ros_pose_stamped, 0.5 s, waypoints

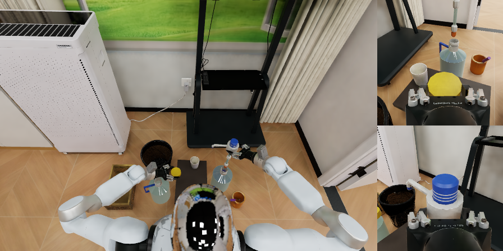R 560 -220 527, 64 60 -48, 68 -73 0, 68. L 475 102 331, 33 -75 -57, -92 -40 -1, 66. Camera -104 36 1549, 63 0 -78, 4 -100 2
right_pose: {position: {x: 0.5600, y: -0.2201, z: 0.5274}, orientation: {x: -0.800, y: -0.316, z: -0.474, w: 0.188}}
right_gripper: {position: 0.0683}
left_pose: {position: {x: 0.4745, y: 0.1019, z: 0.3313}, orientation: {x: 0.740, y: -0.488, z: 0.389, w: 0.252}}
left_gripper: {position: 0.0662}

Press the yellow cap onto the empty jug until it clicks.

right_pose: {position: {x: 0.5595, y: -0.2203, z: 0.5264}, orientation: {x: -0.801, y: -0.315, z: -0.474, w: 0.187}}
right_gripper: {position: 0.0542}
left_pose: {position: {x: 0.4497, y: 0.2198, z: 0.2914}, orientation: {x: 0.738, y: -0.494, z: 0.381, w: 0.257}}
left_gripper: {position: 0.0511}
